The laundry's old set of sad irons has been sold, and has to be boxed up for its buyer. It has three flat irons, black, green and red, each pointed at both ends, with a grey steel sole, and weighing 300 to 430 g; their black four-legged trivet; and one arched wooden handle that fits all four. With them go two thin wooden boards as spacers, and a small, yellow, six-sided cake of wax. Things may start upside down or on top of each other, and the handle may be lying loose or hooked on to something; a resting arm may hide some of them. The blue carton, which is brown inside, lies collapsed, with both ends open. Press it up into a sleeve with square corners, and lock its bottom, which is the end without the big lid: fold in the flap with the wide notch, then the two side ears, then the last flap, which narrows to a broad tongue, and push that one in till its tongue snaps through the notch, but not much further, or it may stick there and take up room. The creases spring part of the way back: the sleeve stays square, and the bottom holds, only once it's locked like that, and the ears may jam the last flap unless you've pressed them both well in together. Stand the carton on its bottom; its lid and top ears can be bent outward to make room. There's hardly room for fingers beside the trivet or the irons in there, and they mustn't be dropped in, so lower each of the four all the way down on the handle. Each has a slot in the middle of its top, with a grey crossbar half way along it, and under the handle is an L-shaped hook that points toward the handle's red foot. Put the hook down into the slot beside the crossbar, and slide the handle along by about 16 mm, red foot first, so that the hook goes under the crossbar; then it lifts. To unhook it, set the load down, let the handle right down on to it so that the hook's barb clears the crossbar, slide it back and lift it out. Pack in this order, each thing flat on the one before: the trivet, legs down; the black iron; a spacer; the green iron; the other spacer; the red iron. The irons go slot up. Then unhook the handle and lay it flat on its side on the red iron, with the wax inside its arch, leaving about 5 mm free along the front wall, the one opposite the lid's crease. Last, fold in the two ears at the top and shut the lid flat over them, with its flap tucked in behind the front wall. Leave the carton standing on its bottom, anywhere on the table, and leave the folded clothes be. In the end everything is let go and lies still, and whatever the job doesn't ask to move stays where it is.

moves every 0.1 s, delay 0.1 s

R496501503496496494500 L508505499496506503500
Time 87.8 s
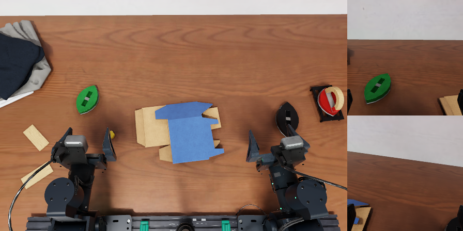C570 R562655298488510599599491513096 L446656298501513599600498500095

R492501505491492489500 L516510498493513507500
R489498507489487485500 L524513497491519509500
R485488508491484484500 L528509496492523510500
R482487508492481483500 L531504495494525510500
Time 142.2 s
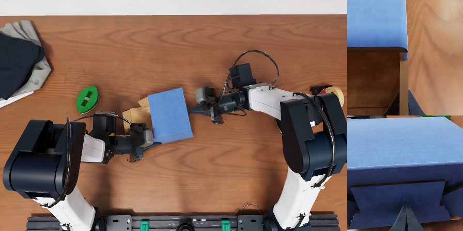C570 R512687321409542494493499600000 L491696298592537514516497401003

R474484480499494505500 L505496497501503498499
R478484480499494504500 L505496497501503498499
R484486482498495504500 L505496496501503498499
R488489484498496503500 L505496497501503498499
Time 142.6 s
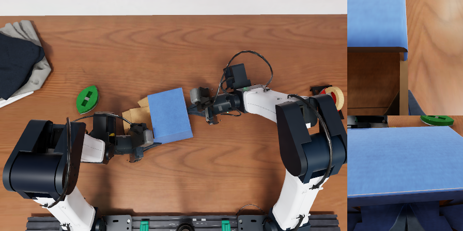C570 R508685320409540492491498600000 L491696298592537513516497401003

R489490484498496503500 L504496497501503498499
R489491484499496503500 L505496497501503498499
R491492487499497502500 L504496497501503498499
R493493492 L503497500502502498499
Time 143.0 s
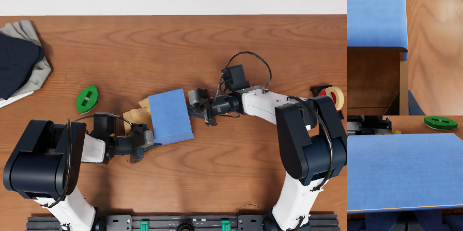C570 R506685318409539491490500599000 L491696297592537512515496401003

R494493494 L502497501502502499499
R499500495 L502497501
R504507496 L502497501502502499499
R512507497 L502497502503501499499
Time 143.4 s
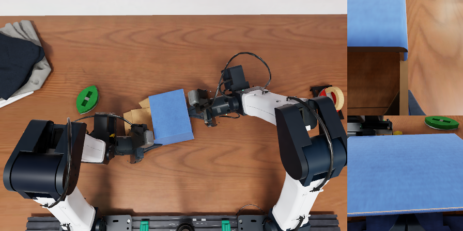C570 R506685317409539490490500599000 L491696297592536512514495401003

R520507499501498500500 L502497502503501499499
R527505503502499499500 L501497503
R530503510506500498500 L499498503
R534500515509500496514 L499498504
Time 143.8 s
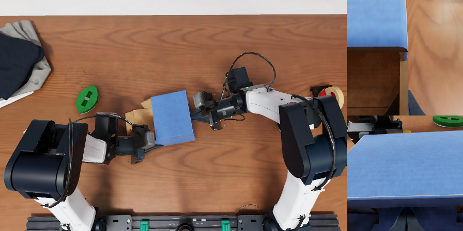C570 R511684314409538486487506599000 L492696296593536510512496401003

R536499516509500495510 L499499503
R534499516510499494506 L498499503
R530503516511499493508 L498500502
R527506514510499493510 L498501502
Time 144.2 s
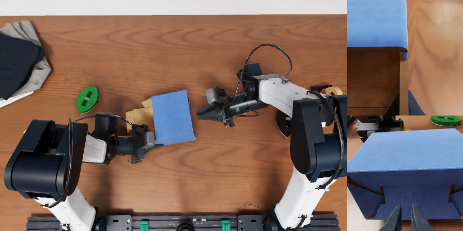C570 R519680315409539486487506599013 L492695296593535510512497401003

R524507511508500493506 L499501502
R522508510506500493500
R521507510504500493500
R520506510504500493500
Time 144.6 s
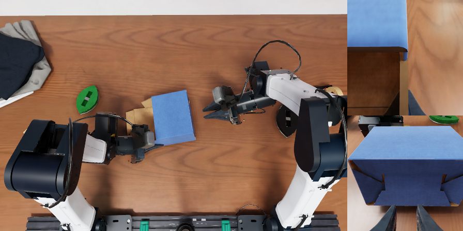C570 R524678316410542487487502599020 L492695296593535510512497401002

R520507510504500493500
R520508509504500493500
R518509509504500494500
R516510508503501495500
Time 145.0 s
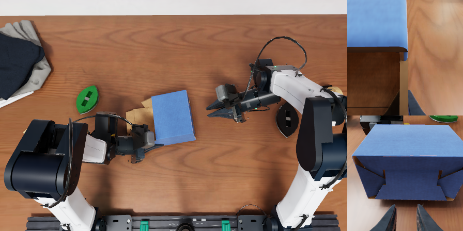C570 R526677317411544487486501599020 L492695296593535510512498401002

R514510507502501495500
R512510506501501495500
R512510506501501495500
R512510506501501495500
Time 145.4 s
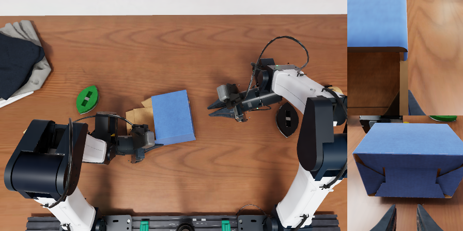C570 R527677318412545488486500599020 L492695297593535511512498401002

R510509505501501496500
R506506503
R503503502
hold
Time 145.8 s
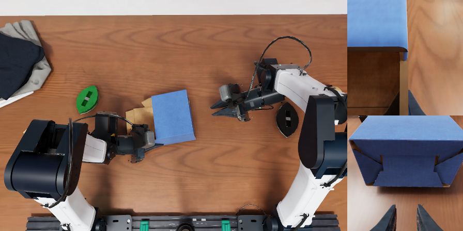C570 R530679319413548489487499599020 L492695297593535511512498401002

hold
hold
hold
hold
R499482500 L494487500499501508499
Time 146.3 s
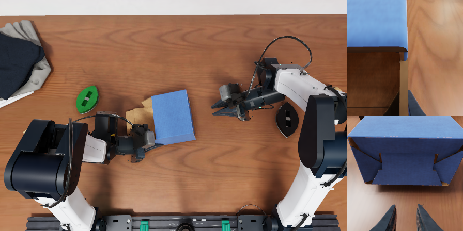C570 R530680319413549489487499599020 L492695297593535511512498401002

R499464499 L487474500498503516499
R499468501 L483469504505505522499
R499475503505500501500 L480476510513507525499
R499484502505500501500 L479484510512508527499
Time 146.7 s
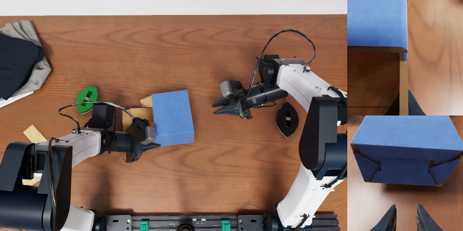C570 R530675319414548487487503599020 L490687295587549503511487401002

R499488501504500501500 L478489506509508528499
R499488501504500501500 L479490506509509528499
R499488501504500501500 L480490505508509528499
R499489501504500501500 L482489503507509528499
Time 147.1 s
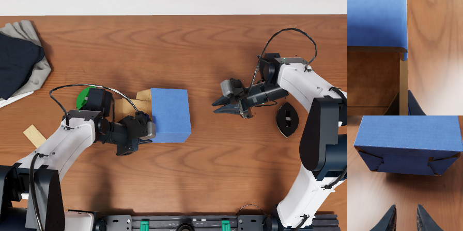C570 R530674319414549487487502599020 L483682296571571500507492401002

R499491501 L482489503506508529499
R499495500 L482488503506508529499
L482488503505507529499
R485496502499497502494 L483490503505506526499
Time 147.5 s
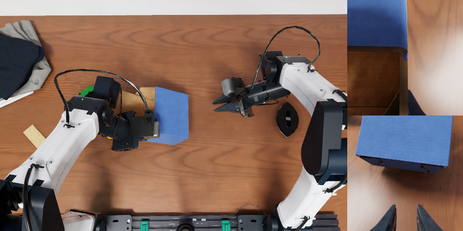C570 R530671319413549489487499599020 L480678296548587496500495400002

R471493504499493503494 L485492503505505523499
R459491505498491504500 L486492502504503522499
R466500501495493503500 L489494501503502516499
R467506501492494503494 L490494502503501515499
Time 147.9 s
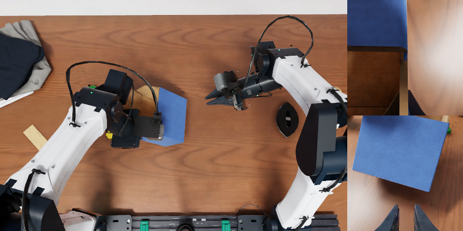C570 R522666321413547486480492598015 L477676297528596496494498400002

R465506503491493502494 L490495500502501517499
R456503504492491503500 L492494500502502519499
R467506501493494502500 L492496501502501514499
R471507501492495502493 L491499502501501514499
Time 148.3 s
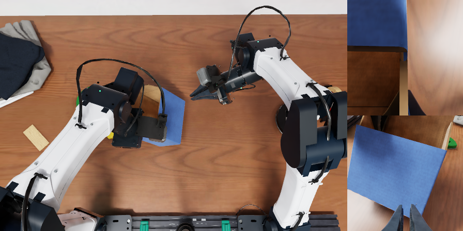C570 R511663323413544477471493595008 L476673297514599499491500400002

R473507502492496501493 L491500500500501514499
R471508503493495502500 L494499500501501514499
R472509499492495501500 L494499500501501513499
R477510500492496501500 L493499500501500511499
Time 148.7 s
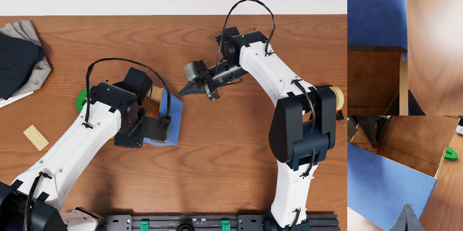C570 R503661324414542472466493594000 L475672297503600500490500401002

R481511500493497500500 L493500500500500510499
R487513499493498500500 L494500500500500508499
R491514498493498499500 L495499500501501514499
R494515498493499499500 L494498499501503521499
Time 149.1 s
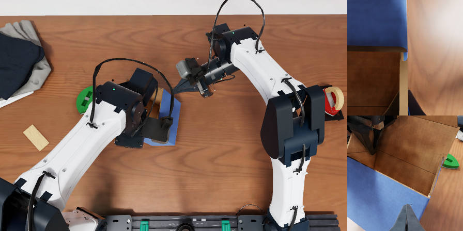C570 R499660325414540469463493593000 L474672297495600501489500401002

R494516498494499499500 L494499500503503526499
R494516497494499499500 L493500502505502528499
R494516497495499499500 L492500503506501530499
R495513498496499499500 L492500504507501530499
